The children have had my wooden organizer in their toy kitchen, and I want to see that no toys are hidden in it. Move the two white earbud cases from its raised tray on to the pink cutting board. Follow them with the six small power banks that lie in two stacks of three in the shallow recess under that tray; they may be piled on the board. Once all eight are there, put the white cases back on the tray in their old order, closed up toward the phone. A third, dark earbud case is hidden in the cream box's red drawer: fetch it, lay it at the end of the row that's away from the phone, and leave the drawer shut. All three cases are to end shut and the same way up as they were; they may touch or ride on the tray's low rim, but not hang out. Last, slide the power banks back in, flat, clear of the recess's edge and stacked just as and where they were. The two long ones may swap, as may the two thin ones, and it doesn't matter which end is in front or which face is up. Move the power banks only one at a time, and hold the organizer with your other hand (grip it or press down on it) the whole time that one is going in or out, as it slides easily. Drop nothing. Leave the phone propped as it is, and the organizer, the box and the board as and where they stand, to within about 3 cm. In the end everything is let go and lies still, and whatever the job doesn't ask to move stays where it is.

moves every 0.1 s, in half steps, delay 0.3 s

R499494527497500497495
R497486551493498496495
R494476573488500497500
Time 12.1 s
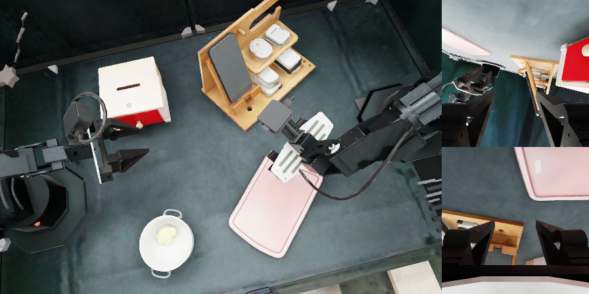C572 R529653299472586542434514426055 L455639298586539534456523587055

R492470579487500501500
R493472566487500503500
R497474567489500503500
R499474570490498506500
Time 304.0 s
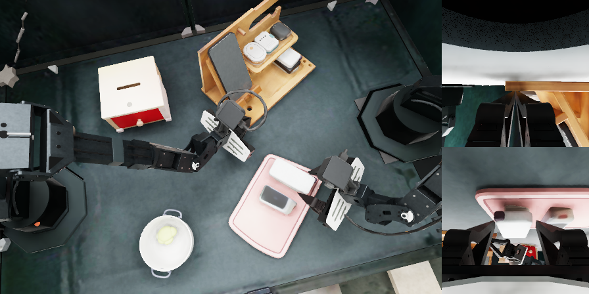C572 R542661277438571535449498414055 L514664321564541564429501570000

R500500498498500500481 L478548498493498511500
R500500500500500500489 L478548498493498511500
R500500500500500500490 L478550498493498511500
R500500500500500500490 L478550498493498511500
R500500500500500500490 L478548498495498511500
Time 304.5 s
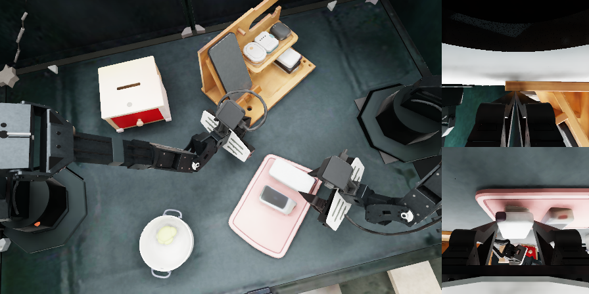C572 R542662277438571535449498414046 L514664321564541564429501570000

L478546498495498511500
L478546498493498511500
L478546498493498511500
L478548498493498511500
L478550498493498511500
L478548498493498511500
R497468497498500501490 L478548498495498511500
R496438493495502503490 L476548498495498511500
R499438520495506503490 L478548498493498511500
R504452549498508501490 L478546498493498511500
R508470566500510500490 L478548498493498511500
R511480577502510500490 L478548497493498511500
R511488579502510500490 L478548498493498511500
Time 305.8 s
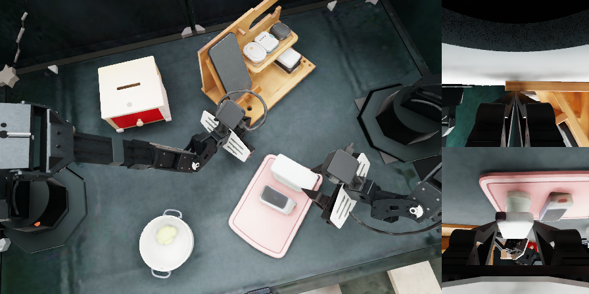C572 R543655279439571535448497415046 L514664321564541564429501570000

R510490575501510502490 L478548498493498511500
R505496576500510502490 L478548498493498511500
R503500579500510500490 L478548498493498511500
R501504577502510500490 L478548498493498511500
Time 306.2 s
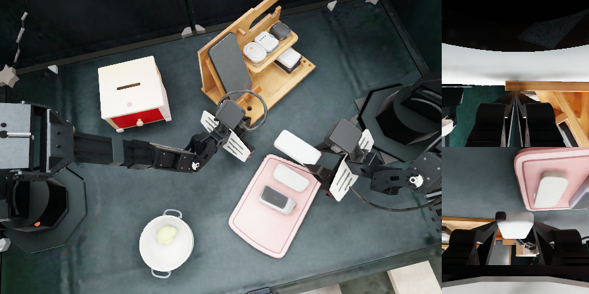C572 R545653293442571539441497419046 L514664321564541564429501570000

R497510576502508500490 L478548498493498511500
R493516575502508500490 L478548498493498511500
R492518572502508500490 L478548498493498511500
R488522571502508500490 L478548498495498511500
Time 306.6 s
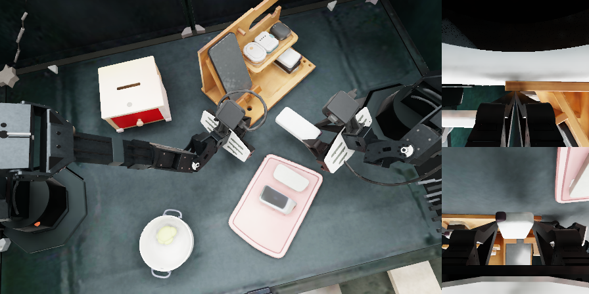C572 R546653306445571544435497424046 L514664321564541564429501570000

R486526571502508500490 L478548498493498511500
R485528568502508500490 L478548498493498511500
R469518564502506500490 L478548498493498511500
R452508560501502502490 L478548498493498511500
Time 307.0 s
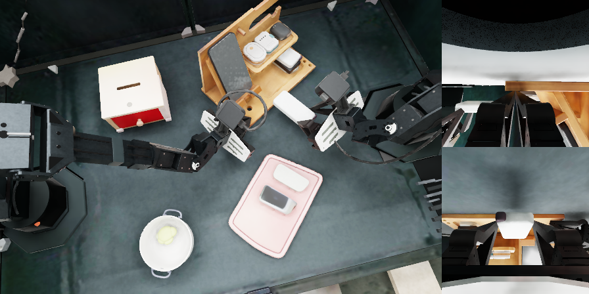C572 R545657319447571547431497428046 L514664321564541564429501570000

R462500538 L478548498493498511500
R459496531 L478548498493498511500
R455494530 L478548498493498511500
R450494543503498503490 L478548498493498511500
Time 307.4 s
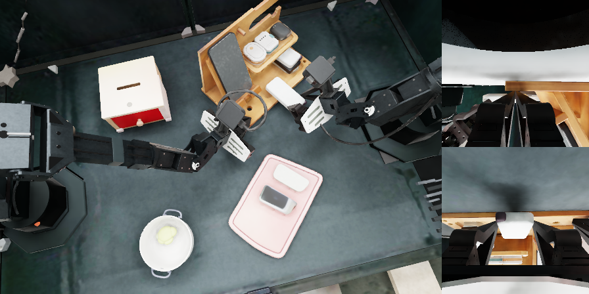C572 R540661331450571550428497431046 L514664321564541564429501570000

R449494545 L478548498493498511500
R450492541 L478548498493498511500
R456492536 L478548498493498511500
R462492527 L478548498493498511500
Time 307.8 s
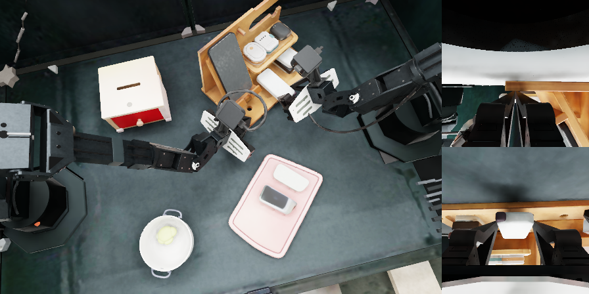C572 R534661337449570550428496431046 L514664321564541564429501570000

R472500522502498499490 L478548498493498511500
R480506515 L478548498493498511500
R484508513 L478548498493498511500
R485506511 L478548498493498511500
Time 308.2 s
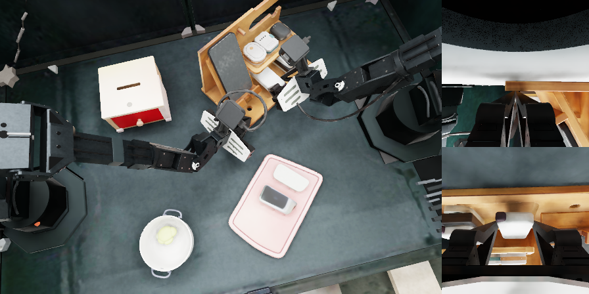C572 R529661343449570550428496431046 L514664321564541564429501570000

R487504509502500500490 L478548498493498511500
R488504505 L478548498493498511500
R487504501 L478548498493498511500
R487504501 L478548497493498511500
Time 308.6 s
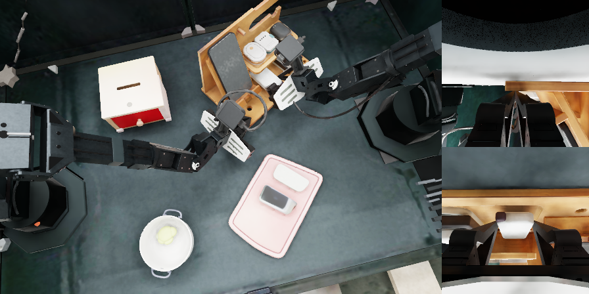C572 R528663345450571550428498430046 L514664321564541564429501570000

R489504501 L478548498493498511500
R487500501 L478546498493498511500
R489496501 L478546497493498511500
R490496499 L478548498493498511500
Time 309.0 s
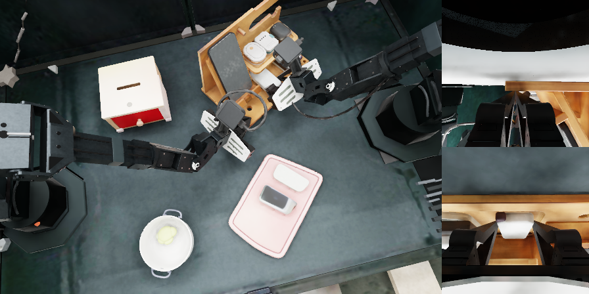C572 R528665346450571550428498431046 L514664321564541564429501570000

R492496500 L478548498493498511500
R493498502 L478550498493498511500
R493496502 L478550498493498511500
R494496500 L478548498495498511500
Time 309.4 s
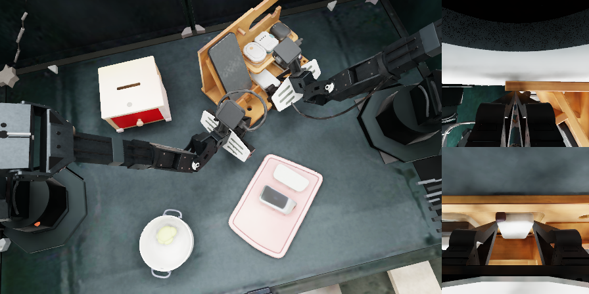C572 R527665346450570550428498431046 L514664321564541564429501570000

R496498501 L478548498495498511500
R496498499 L478546498493498511500
L478546498493498511500
L476550498493498511500
L478550498493498511500
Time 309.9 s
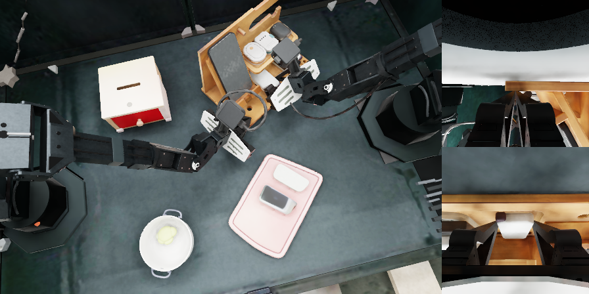C572 R526665346450570550428498430046 L514664321564541564429501570000

L478550498495498511500
L478548498495498511500
L478548498495498511500
R500500500500500500514 L478548497493498511500
R500500500500500500507 L478548497493498511500
R503488497 L478548497493498511500
R506478493 L476548498493498511500
R510466484 L478548498493498511500
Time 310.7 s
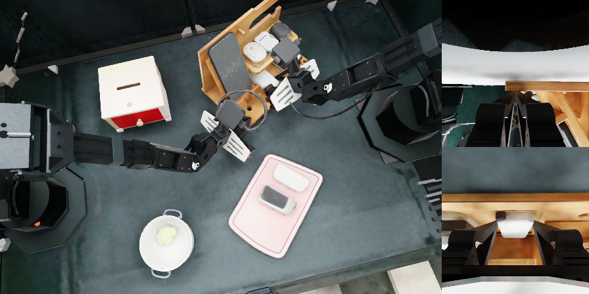C572 R526665346450570551428498431050 L514664321564541565429501570000

R514460477 L478550497495498511500
R531464458 L478548498495498511500
R547470446 L478548497493498511500
R543482451 L478550497493498511500
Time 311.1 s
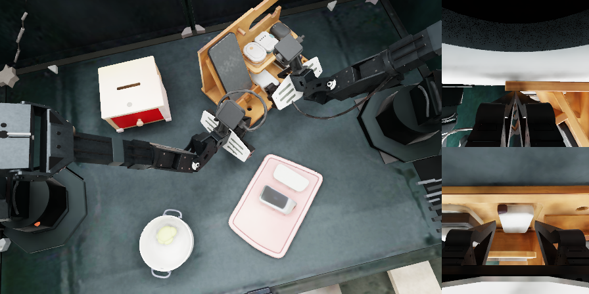C572 R527661345450570551428499431052 L514664321564541565429501570000

R542488447498496500500 L478548497493498511500
R544492441497496497500 L478550497493498511500
R544492433499494498500 L478548497493498511500
R539490429499492498500 L478548497493498511500
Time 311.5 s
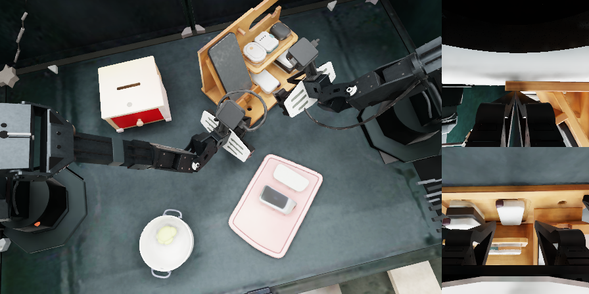C572 R532656337449569551428497431052 L514664321564541565429501570000

R531486425498490500500 L478550498493498511500
R528484424498490500500 L478548497493498511500
R519490449498494500500 L478548497493498511500
R514492446498494500500 L478550497493500511500
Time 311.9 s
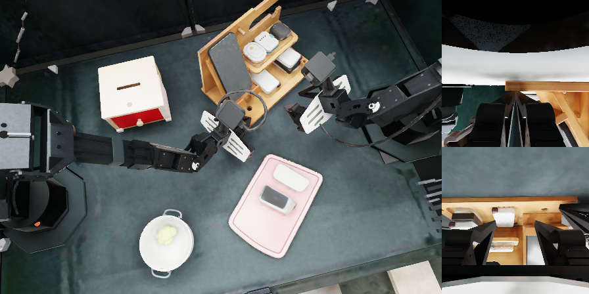C572 R538653325447570548430496428052 L514664321564541565429501570000

R512492435498494500500 L478550497493498511500
R516492421500490498500 L478550498493498511500
R509494418500490498500 L478550498495498511500
R502494418500490498500 L476548498495498511500
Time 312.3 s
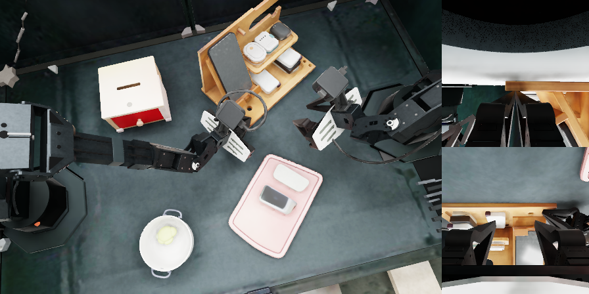C572 R541651315445570545433495426052 L514664321564541565429501570000

R497494421500490498500 L478550498493498511500
R489496421500490498500 L478550498493498511500
R483496421500492498500 L478550498493498511500
R480496423500492498500 L478550498493498511500
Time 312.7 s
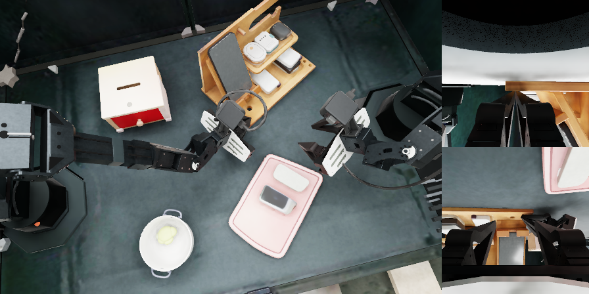C572 R542649301442570542438496422052 L514664321564541565429501570000

R479496422500490500500 L478550498493498511500
R477496420500490500500 L478550498493498511500
R478496424500490498500 L478550498493498511500
R479500427500490498500 L478550498493498511500
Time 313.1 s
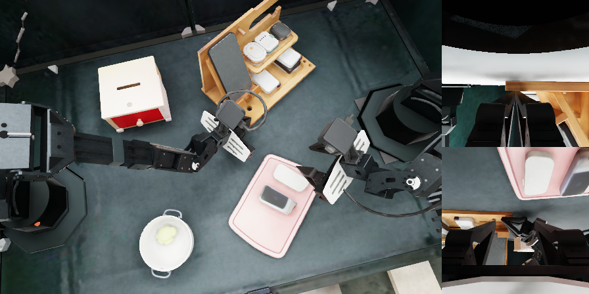C572 R539648287441571539441495419052 L514664321564541565429501570000

R481506435500490498500 L478550498493498511500
R483508444500492498500 L478550498493498511500
R487508453500494500500 L478550498493498511500
R490504465 L478550498493498511500
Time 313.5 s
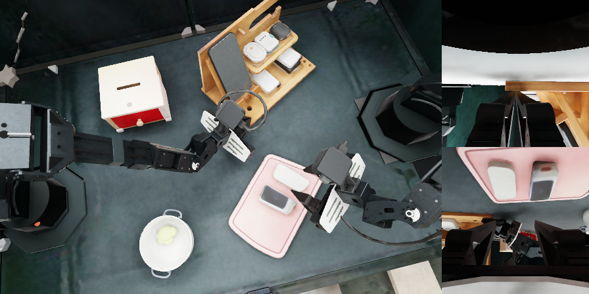C572 R535647274439571536445495416052 L514664321564541565429501570000

R495510478502496500500 L478550498493498511500
R496514484 L478550498495500511500
R496516491 L478550498493498511500
R499514489500498498500 L478548497493498511500
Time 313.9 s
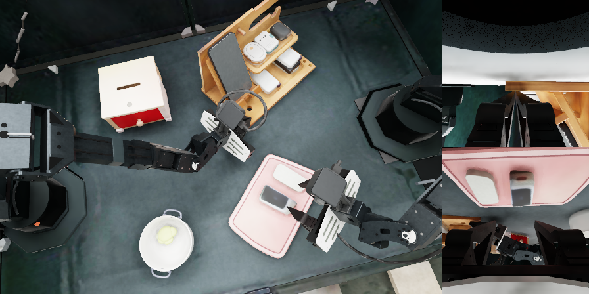C572 R533649267439571534447496415052 L514664321564541565429501570000

R496512491 L478548497493498511500
R498512491 L478548498493498511500
R498512491 L478548498493498511500
R498512491 L478548498493498511500
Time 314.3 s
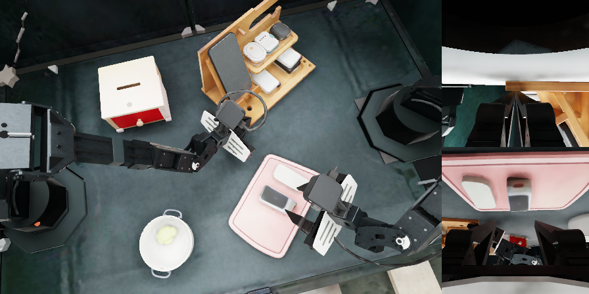C572 R533651266439571535448497415052 L514664321564541564429501570000

R498506493 L478548498493498511500
R499502496 L476550498493498513500
R500498494 L478548498493498511500
R500498494 L476550498493498511500
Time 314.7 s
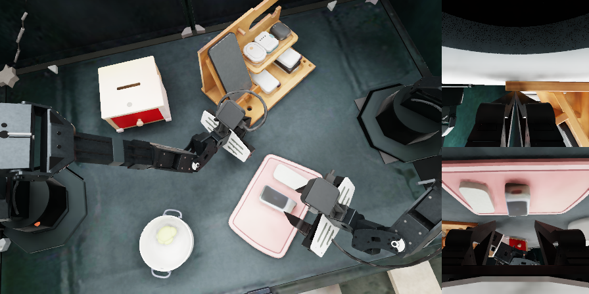C572 R532654266439571536448498415052 L514664321564541564429501570000

R499498496 L476550498493498511500
R501498496 L476550498493498511500
L476550498493498511500
L476550498493498511500
L476550498495498511500
L476550498495498511500
L476550498495498511500
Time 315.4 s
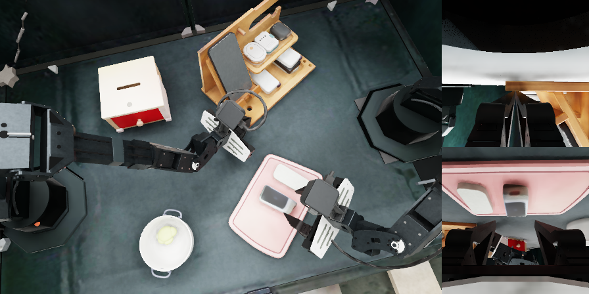C572 R532654265439571535448497415052 L514664321564541564429502570000

R500514500 L478550498493498513500
R500528500 L476550498493498513500
R501528502 L476550498493498511500
R501530504504498499500 L476550498493498511500
R503532505 L476550498495498511500
R503532505 L476550498495498511500
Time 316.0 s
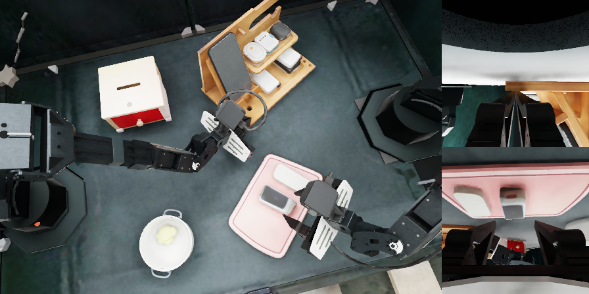C572 R532655264438571534448496415052 L514664321564541565429501570000

R503528505 L478548497495500511500
R502520507 L476550498493498511500
R503518505 L476552498493498513500
R502520507 L476550498493498511500
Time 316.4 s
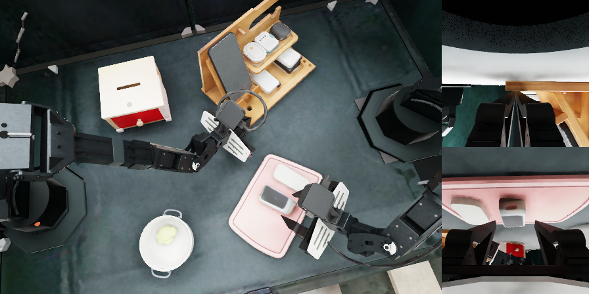C572 R532660264438571534449496414052 L514664321564541565429501570000

R502522507 L478550497493498511500
R502522507 L478550497493498511500
R502518507 L478550497495500511500
R504514507 L476550498493498511500
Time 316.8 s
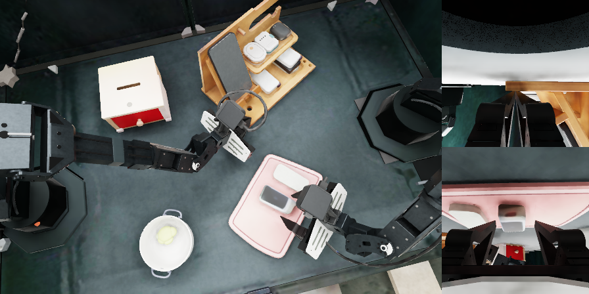C572 R532662264438571534449496414052 L514664321564541565429501570000

R504510507 L476550498493498511500
R504510507 L476550498493498511500
R504508507 L476550498493498511500
R504508507 L476550498493498511500
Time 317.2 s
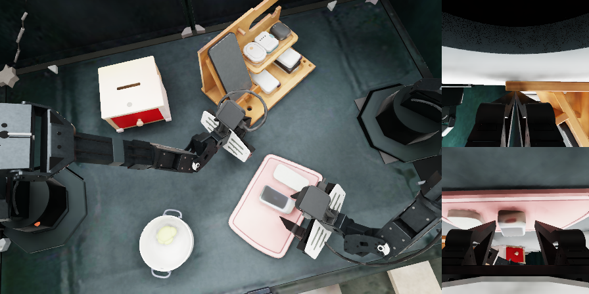C572 R532664264438571534449496414052 L514664321564541565429501570000

R503504505 L476550498493498511500
R501504502 L476550498495498513500
L476550496495500513500
L476550498493498511500
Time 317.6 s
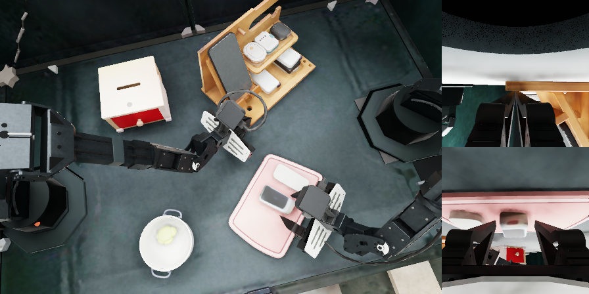C572 R532664264438571534449497414052 L514664321564541565429502570000

L476550498493498511500
R500500500500500500476 L476550498493498511500
R500500500500500500476 L476550498493498511500
R500500500500500500486 L476550498493498511500
